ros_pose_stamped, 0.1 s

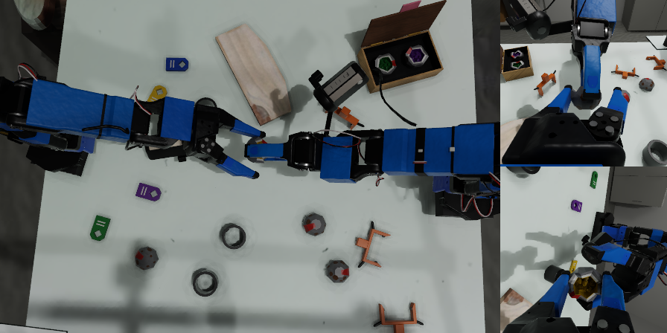R -2 -6 143, -1 86 -52, -12 51 85, 34. L 3 11 147, 3 -94 -35, -100 -4 0, 49. Camera -118 1 722, 16 2 -99, 12 -99 0
right_pose: {position: {x: -0.0022, y: -0.0058, z: 0.1431}, orientation: {x: -0.053, y: 0.869, z: 0.492, w: 0.025}}
right_gripper: {position: 0.0344}
left_pose: {position: {x: 0.0035, y: 0.0111, z: 0.1468}, orientation: {x: 0.593, y: -0.569, z: 0.410, w: 0.396}}
left_gripper: {position: 0.0486}

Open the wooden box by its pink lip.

right_pose: {position: {x: -0.0023, y: -0.0049, z: 0.1460}, orientation: {x: -0.053, y: 0.869, z: 0.492, w: 0.025}}
right_gripper: {position: 0.0000}
left_pose: {position: {x: 0.0035, y: 0.0111, z: 0.1468}, orientation: {x: 0.593, y: -0.570, z: 0.409, w: 0.396}}
left_gripper: {position: 0.0496}
